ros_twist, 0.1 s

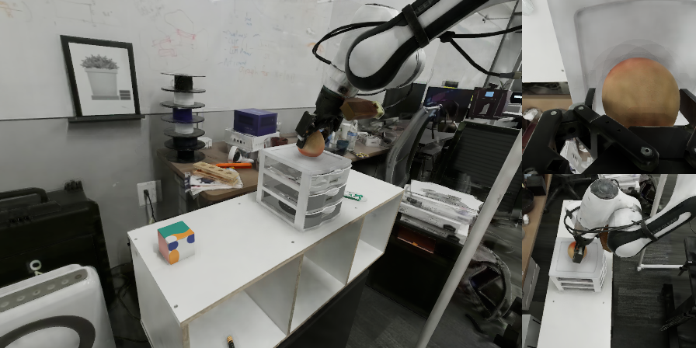R 722 -14 200, 35 0 -94, 0 100 0, 88. Camera 275 537 396, 70 -60 -39, -62 -78 8

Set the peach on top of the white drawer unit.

twist: {linear: {x: -0.048, y: 0.000, z: 0.134}, angular: {x: 0.00, y: 0.00, z: 0.00}}
gripper: {position: 0.088}
